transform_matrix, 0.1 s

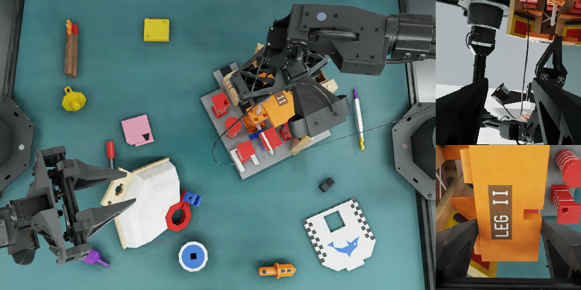R 81 -95 157, 1 -1 -100, -44 90 -1, 53. L -108 141 230, 26 -85 -46, 92 37 -14, 37. Camera -158 14 784, 21 -3 -98, 0 -100 3
right matrix: -0.897 -0.442 0.010 0.081 -0.442 0.897 -0.008 -0.095 -0.005 -0.011 -1.000 0.157; gripper: 0.053
left matrix: -0.291 0.919 0.265 -0.108 0.386 0.366 -0.847 0.141 -0.876 -0.144 -0.461 0.230; gripper: 0.037

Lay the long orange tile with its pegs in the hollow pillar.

right matrix: -0.895 -0.446 -0.003 0.075 -0.446 0.895 -0.007 -0.095 0.006 -0.005 -1.000 0.151; gripper: 0.012
left matrix: -0.291 0.919 0.265 -0.108 0.386 0.367 -0.846 0.141 -0.875 -0.144 -0.462 0.229
